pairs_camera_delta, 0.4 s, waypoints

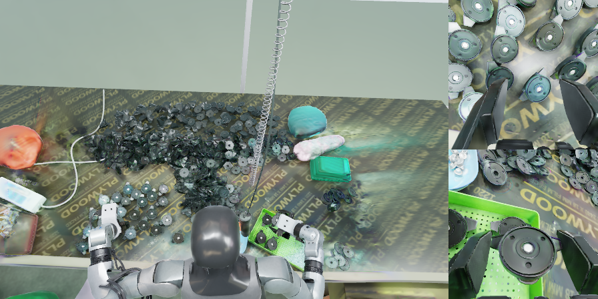R 197 271 1075, -64 -16 75, 45 -87 19, 62. L -391 287 1047, -2 10 100, 99 -16 3, 49. Camera 1114, 1 -57 -82

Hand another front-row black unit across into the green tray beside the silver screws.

R: position x=+2 y=+6 z=+3 rotation rx=-1.1 ry=+0.7 rz=+0.1 grip=-41 | L: position x=-71 y=+65 z=-13 rotation rx=-5.2 ry=-7.5 rz=-1.4
